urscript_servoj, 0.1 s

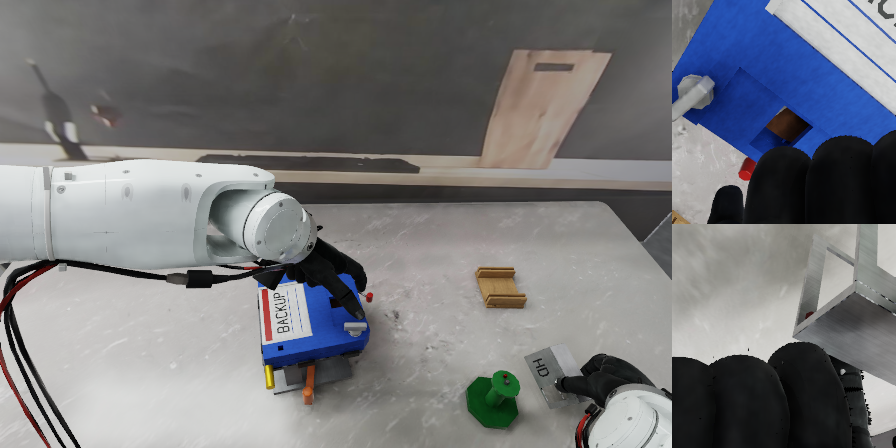R joints -114 -89 114 -122 -76 25 41, 339 -408 98, 53 41 -74, -33 91 27, 36, tips -3 -124 188, 9 -168 193, 2 -129 114, 45 -151 89, 21 -128 75. L joints -8 -61 25 -96 -20 22 -30, 421 -8 195, -57 -31 -76, 82 -10 -57, 93, tips -75 93 204, -67 209 193, -16 130 115, -2 131 104, 11 127 98. Camera 86 -10 711, 72 0 -70, 1 -100 1
servoj([-1.9959, -1.5543, 1.9908, -2.1240, -1.3306, 0.4449, 0.7098]) # right
rq_move(160) # right
set_thumb([-0.003, -0.124, 0.188]) # right
set_index([0.009, -0.168, 0.193]) # right
set_middle([0.002, -0.129, 0.114]) # right
set_ring([0.045, -0.151, 0.089]) # right
set_little([0.021, -0.128, 0.075]) # right
servoj([-0.1421, -1.0698, 0.4397, -1.6670, -0.3486, 0.3883, -0.5306]) # left
rq_move(11) # left
set_thumb([-0.075, 0.093, 0.204]) # left
set_index([-0.067, 0.209, 0.193]) # left
set_middle([-0.016, 0.130, 0.115]) # left
set_ring([-0.002, 0.131, 0.104]) # left
set_little([0.011, 0.127, 0.098]) # left

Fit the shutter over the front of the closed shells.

servoj([-1.9360, -1.5229, 2.0670, -2.0819, -1.1529, 0.3440, 0.7356]) # right
rq_move(208) # right
set_thumb([-0.004, -0.124, 0.188]) # right
rq_move(6) # left
set_thumb([-0.074, 0.094, 0.204]) # left
set_index([-0.066, 0.208, 0.193]) # left
set_little([0.011, 0.127, 0.097]) # left
